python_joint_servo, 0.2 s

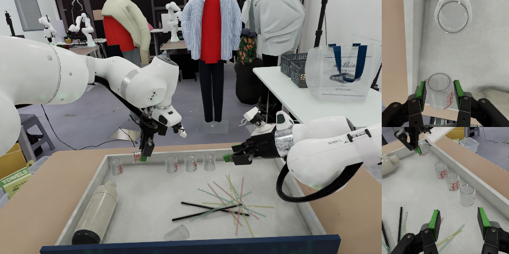R joints -60 55 75 -139 -25 193 -43, 590 -140 111, 47 76 -45, 85 -53 0, 55. L joints -22 35 -8 -78 25 103 39, 646 159 90, 5 36 -93, -96 -23 -14, 42. Camera -97 -48 556, 89 4 -45, 1 -100 -7
right.servo_j([-1.055, 0.964, 1.305, -2.426, -0.434, 3.361, -0.754])
right.gripper.move(0.055)
left.servo_j([-0.380, 0.612, -0.132, -1.358, 0.432, 1.805, 0.678])
left.gripper.move(0.042)

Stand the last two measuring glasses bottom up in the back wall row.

right.servo_j([-1.109, 1.031, 1.343, -2.431, -0.483, 3.249, -0.794])
left.gripper.move(0.002)
